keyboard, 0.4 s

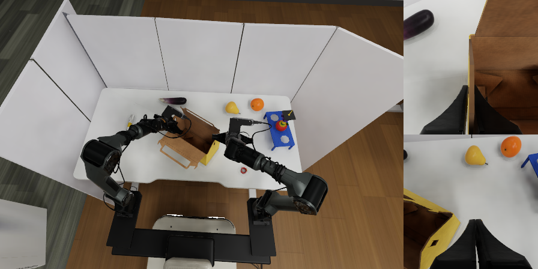R 135 812 415, 9 77 63, 99 -1 -13, 0. L -129 920 535, 36 78 51, 82 0 -58, 2. Camera 1067, 1 89 46, 100 -1 0

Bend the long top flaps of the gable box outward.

R> a67 f49 w30 L> x2
